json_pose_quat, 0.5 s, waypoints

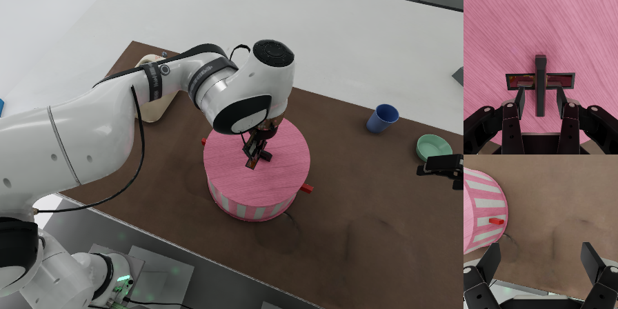R 484 -341 349, 22 25 -94, 7 -97 -24, 87. L 482 46 222, 1 -1 -100, 99 -11 1, 44. Camera 151 -4 859, 40 16 -90, 36 -93 -1
{"right": {"position": [0.484, -0.341, 0.349], "rotation": [0.126, -0.985, -0.020, -0.112], "gripper": 0.087}, "left": {"position": [0.482, 0.046, 0.222], "rotation": [0.009, 0.746, 0.665, 0.000], "gripper": 0.044}}

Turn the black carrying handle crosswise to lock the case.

{"left": {"position": [0.465, 0.152, 0.276], "rotation": [0.040, 0.863, 0.503, 0.037]}}
